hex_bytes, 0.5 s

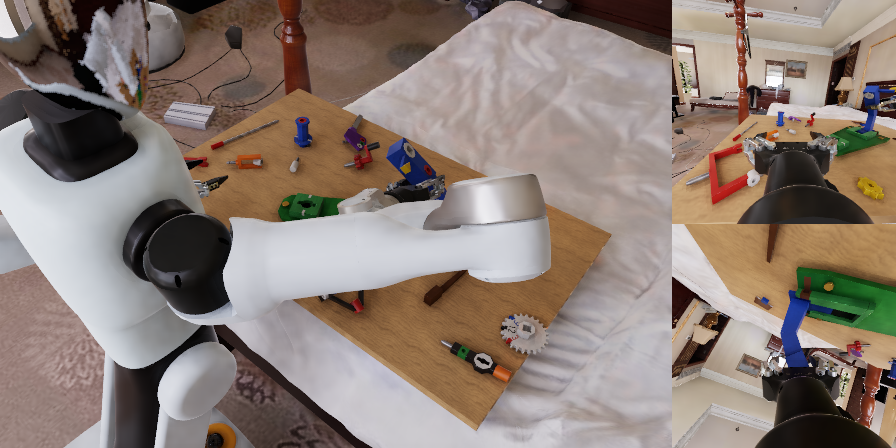R 194 742 900, 51 27 82, -83 41 38, 71. L -280 805 1012, 71 13 69, 70 -9 -70, 101. Camera 1003, 0 70 72, 100 0 0

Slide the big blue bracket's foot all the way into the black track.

7FE7F971A8008008004A2800800800800800800000
